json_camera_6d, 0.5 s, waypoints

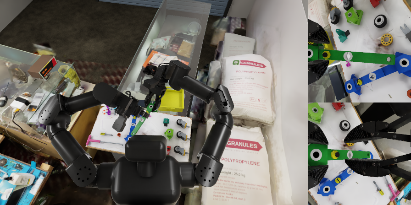R -22 31 1077, -32 83 47, -75 -52 40, 40. L -56 62 1031, 32 22 92, -79 -47 39, 32. Camera 1091, 3 -55 -84
{"right": {"position": [-0.022, 0.031, 1.077], "rotation": [-0.574, 0.223, -0.788, -0.755, -0.517, 0.403], "gripper": 0.040}, "left": {"position": [-0.056, 0.062, 1.031], "rotation": [-0.518, 0.855, -0.027, -0.794, -0.469, 0.386], "gripper": 0.032}}

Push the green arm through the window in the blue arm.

{"right": {"position": [-0.022, 0.040, 1.068], "rotation": [-0.543, 0.239, -0.805, -0.788, -0.476, 0.391], "gripper": 0.000}, "left": {"position": [-0.052, 0.062, 1.029], "rotation": [-0.522, 0.853, -0.020, -0.791, -0.475, 0.385], "gripper": 0.034}}
